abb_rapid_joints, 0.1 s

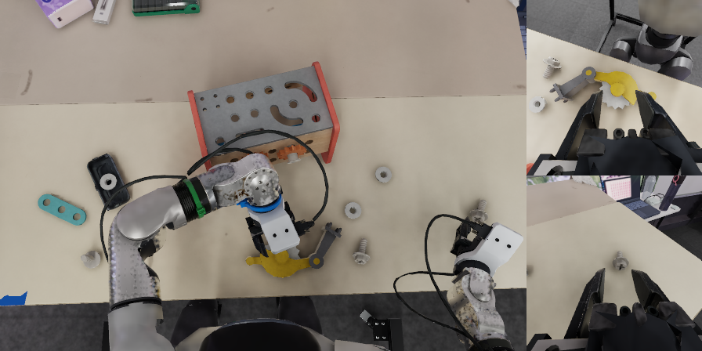R joints 44 -77 -10 -10 90 -10 -21, 210 -416 52, 74 -43 -53, -51 -86 -1, 38. L joints -81 25 -77 16 -24 -11 -82, 179 -43 68, -59 -23 -78, -36 93 0, 47. Camera 103 -6 847, 26 -1 -97, -2 -100 1
T_ROB_R: MoveAbsJ [44.5,-76.7,-10.2,-9.9,89.6,-10.1,-21.1], vmax, fine, tool0;
T_ROB_R: g_MoveTo 38.2;
T_ROB_L: MoveAbsJ [-80.7,24.5,-77.3,15.7,-23.8,-11.3,-82.3], vmax, fine, tool0;
T_ROB_L: g_MoveTo 46.9;

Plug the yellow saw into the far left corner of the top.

T_ROB_R: MoveAbsJ [44.5,-76.4,-9.5,-8.2,89.4,-10.0,-20.5], vmax, fine, tool0;
T_ROB_R: g_MoveTo 39.0;
T_ROB_L: MoveAbsJ [-83.8,23.6,-81.1,18.6,-26.6,-14.0,-80.3], vmax, fine, tool0;
T_ROB_L: g_MoveTo 46.8;
